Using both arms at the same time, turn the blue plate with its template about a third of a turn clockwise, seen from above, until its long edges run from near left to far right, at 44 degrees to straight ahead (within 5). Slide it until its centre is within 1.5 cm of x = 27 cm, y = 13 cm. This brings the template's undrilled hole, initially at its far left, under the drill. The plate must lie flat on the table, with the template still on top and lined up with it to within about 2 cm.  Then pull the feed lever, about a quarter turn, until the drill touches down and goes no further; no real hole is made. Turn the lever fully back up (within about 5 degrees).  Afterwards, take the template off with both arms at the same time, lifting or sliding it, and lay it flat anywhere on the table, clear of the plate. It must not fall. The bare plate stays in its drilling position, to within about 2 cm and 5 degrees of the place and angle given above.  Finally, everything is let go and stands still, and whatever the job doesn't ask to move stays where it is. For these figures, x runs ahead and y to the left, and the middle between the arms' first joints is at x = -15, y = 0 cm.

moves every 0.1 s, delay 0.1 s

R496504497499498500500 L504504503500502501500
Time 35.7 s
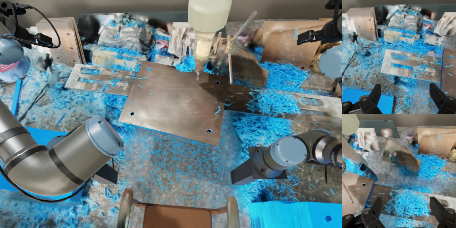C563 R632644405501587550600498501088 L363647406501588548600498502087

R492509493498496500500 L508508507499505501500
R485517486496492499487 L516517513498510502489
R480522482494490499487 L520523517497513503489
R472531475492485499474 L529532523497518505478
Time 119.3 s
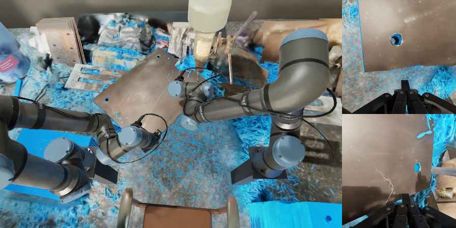C563 R534742410543577547552437557001 L477740333523594526563466570001

hold
hold
hold
hold
R500501500
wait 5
R500501500
hold
hold
hold
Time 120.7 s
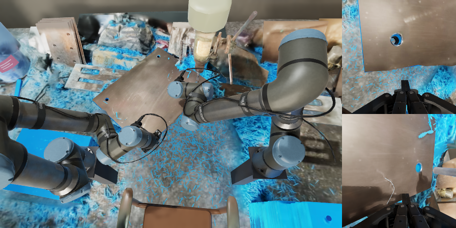C563 R534744410543577547552436557001 L477740333523594526563466570001

hold
hold
R500501500
hold
hold
hold
hold
R500501500
hold
hold
hold
hold
hold
R500501500
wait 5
R500501500
R500502500
hold
hold
hold
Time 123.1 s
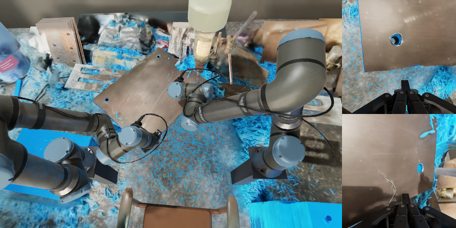C563 R534744410543577547552436557000 L477740333523594526563466570001

hold
hold
R501502500
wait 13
R501499499
R502496498
R506496495
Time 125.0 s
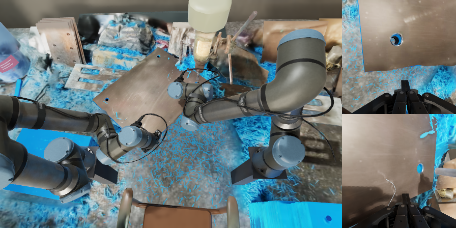C563 R535744410543577547552436557001 L477740333523594526563466570001

R508496493
R509498491 L498504501
R508498491 L497508503
R509499491 L495511504
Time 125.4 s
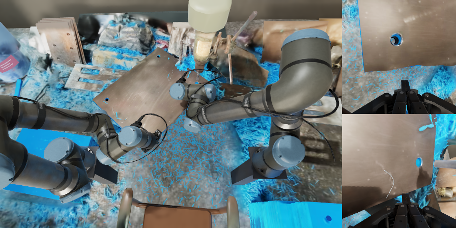C563 R538743407543577547551436557001 L477741334523594526563465570001

R509500491 L495511504
R505503495 L494509504
R500506499 L494507504
R497505502 L494504504
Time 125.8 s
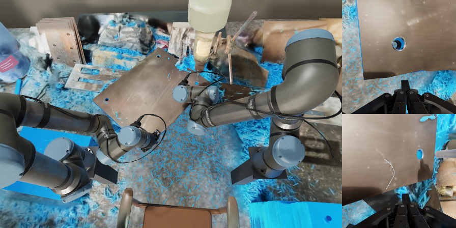C563 R540744405543577547552436557001 L475744335523594526563465570001

R497502503 L496502503
R496499503 L497501502
R497499503 L497500502
R497500503 L497501502
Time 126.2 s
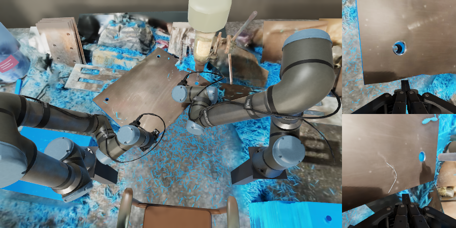C563 R539745406543577547552436557001 L474745336523594526563466570001

R497500504 L498501503
R497499505 L498501502
R497499505 L497501502499499500500
R496499506500499500500 L497501502
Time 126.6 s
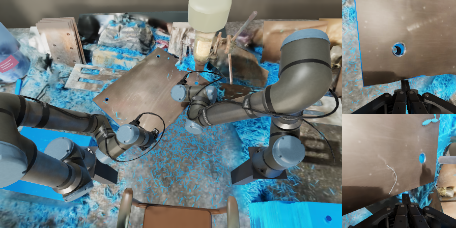C563 R538745407543577547552436557001 L474744337523594526562465570001

R495500506 L497501503
R495499507500498501500 L497502503500499501500
R495499507 L497502503
R500500500500500500500 L500500500500500500500
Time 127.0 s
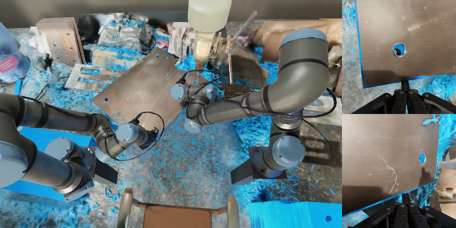C563 R538745408543577547551436558001 L473744338523594526562466571001

R500500500 L500500500
hold
hold
hold
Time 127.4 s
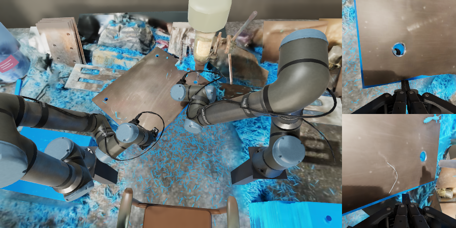C563 R538746408543577547550436558001 L473744338523594526562465570001

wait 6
R500499500
R501498499
R501497500 L501500499
R500498500 L502501498
R499499501 L501502498
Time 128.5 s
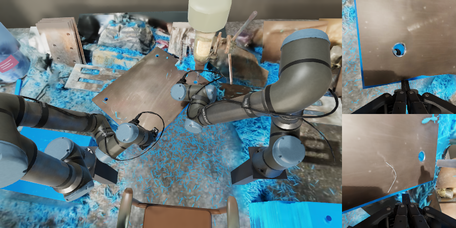C563 R538745408543577547551436558001 L473745338523594525562466571001

R498500502 L501502499500499501500
R498500502 L499502500
R498501502 L498501501
R498501503 L498500502
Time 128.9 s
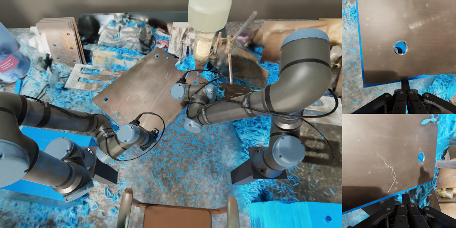C563 R537744408542577547551437558001 L473745337522594525562466571001

R498501504 L499500503
R498501504500499500500 L499500502
R498501504 L499500503
R498502504 L498500502500499500500
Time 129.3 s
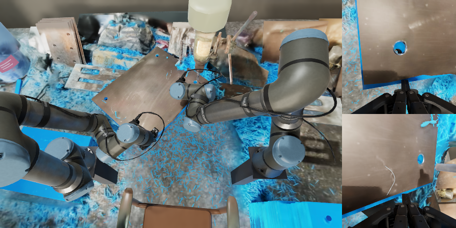C563 R536744409542577548551437559000 L473745338522594526562466571001

R498502504 L498500503
R497502505 L498500502
R500500500 L500500500
R500500500 L500500500
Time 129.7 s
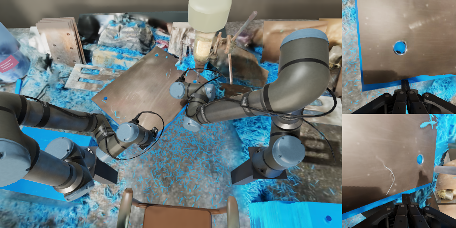C563 R535744411542577548551437558000 L473745339522594526561466572001

R503497496
R502498497
R501498499
hold
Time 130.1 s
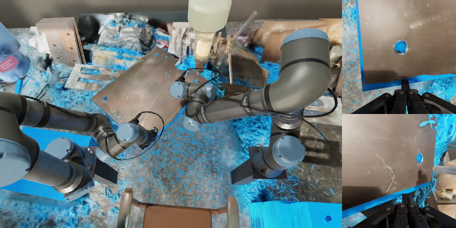C563 R536743410542577548551437559001 L472745339522594526561466572001

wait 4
R500502500500500501500
R500504500 L500499500500502500500
R499504500
R500504500
R500504500
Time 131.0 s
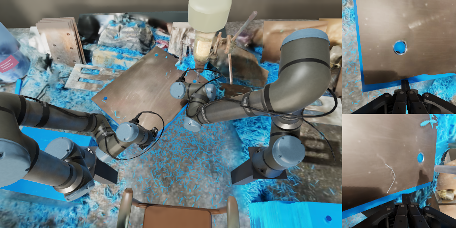C563 R536744409541578548551437559001 L472745339523594525562466571001

R500503500
R500502500
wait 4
L499500500
R499502501 L498500501
R499502501 L497500501
R498502502 L498500501
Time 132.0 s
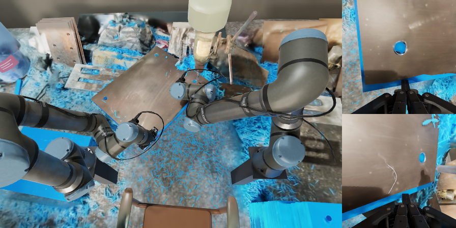C563 R536745410541578548551437559000 L472745339523594525562466571001

R497501503 L498500502
R497501504 L498500502500499500500
R500500500 L500500500
L500500500
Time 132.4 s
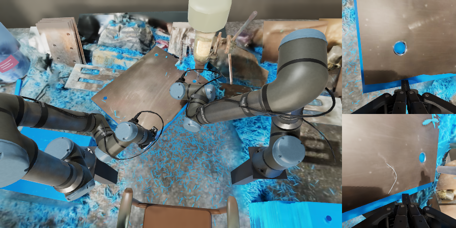C563 R536745410542577548551437559001 L472745339523594525562466571001

R502499495
R504499494
R503499495
hold
